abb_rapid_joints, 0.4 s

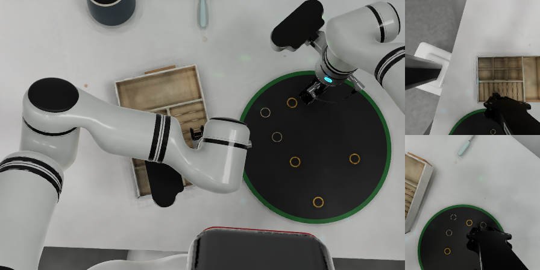R joints 69 111 44 21 76 -62 -201, 390 -130 15, 0 0 -100, 71 -70 0, 24. L joints -65 -112 -29 -88 -48 84 -22, 248 70 46, 14 4 -99, 94 31 14, 1. Camera 76 50 1067, 20 2 -98, 10 -99 0
T_ROB_R: MoveAbsJ [69.1,110.8,44.4,21.1,76.4,-62.3,-201.4], vmax, fine, tool0;
T_ROB_R: g_MoveTo 23.7;
T_ROB_L: MoveAbsJ [-64.9,-111.6,-29.1,-87.5,-47.9,84.0,-22.0], vmax, fine, tool0;
T_ROB_L: g_MoveTo 1.0;

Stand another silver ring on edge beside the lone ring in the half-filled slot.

T_ROB_R: MoveAbsJ [69.0,110.7,43.9,21.3,76.7,-62.3,-201.3], vmax, fine, tool0;
T_ROB_R: g_MoveTo 23.8;
T_ROB_L: MoveAbsJ [-65.2,-111.3,-29.3,-88.0,-48.2,84.3,-22.4], vmax, fine, tool0;
T_ROB_L: g_MoveTo 0.0;
